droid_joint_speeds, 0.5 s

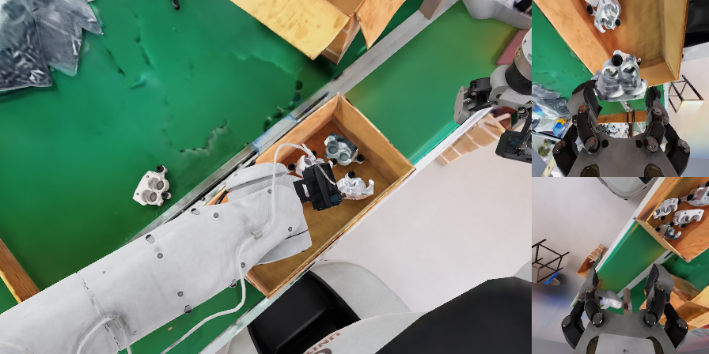R joints 104 -51 -128 -119 -107 -31 -49, 212 -454 292, -11 13 -99, 75 66 0, 89. L joints -22 -85 17 -102 3 -12 -68, 308 -57 248, 12 -4 -99, -94 31 -12, 80. Camera 229 -9 958, 18 -13 -98, -60 -80 0

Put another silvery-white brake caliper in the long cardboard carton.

[0.00, 0.00, 0.00, 0.00, 0.00, 0.00, 0.00, 0.26, 0.02, -0.05, 0.01, 0.04, 0.03, -0.01, 0.02, 0.67]
